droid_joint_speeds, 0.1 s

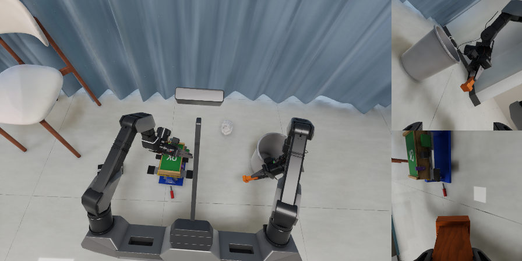R joints -22 130 -59 33 50 -50, 195 -313 270, -24 78 -58, -2 -60 -80, 30. L joints -22 135 -61 -39 -65 10, 282 21 291, -16 -97 -19, -52 -8 85, 62. Camera -122 -13 1284, 49 1 -87, 6 -100 2

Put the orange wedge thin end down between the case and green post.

[0.37, -0.02, -0.32, 0.50, 0.29, -0.12, 1.00, -0.15, 0.10, 0.06, -0.66, -0.13, -0.79, 0.33]
